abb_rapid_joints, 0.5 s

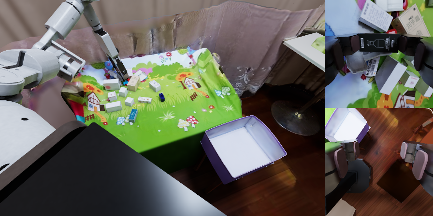R joints 68 48 143 106 127 -82 -132, 381 -405 396, 27 2 -96, 0 -100 -3, 101. L joints -137 -46 104 -66 -56 106 21, 552 694 50, 10 -22 -97, -34 -92 17, 76. Torso joints 97. Base. Head 34 53. Camera 51 36 710, 50 35 -79, 57 -82 0
T_ROB_R: MoveAbsJ [67.6,48.5,142.8,105.5,126.5,-81.9,-132.4], vmax, fine, tool0;
T_ROB_R: g_MoveTo 101.0;
T_ROB_L: MoveAbsJ [-136.6,-46.3,103.7,-65.7,-56.3,105.5,21.4], vmax, fine, tool0;
T_ROB_L: g_MoveTo 76.0;
Set_torso [97.0];
Set_base [0.0,0.0,0.0];
Set_head [34.4,52.6];

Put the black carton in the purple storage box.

T_ROB_L: MoveAbsJ [-143.2,-46.3,105.5,-63.7,-56.6,109.1,20.7], vmax, fine, tool0;
T_ROB_L: g_MoveTo 31.4;
Set_head [34.2,52.5];
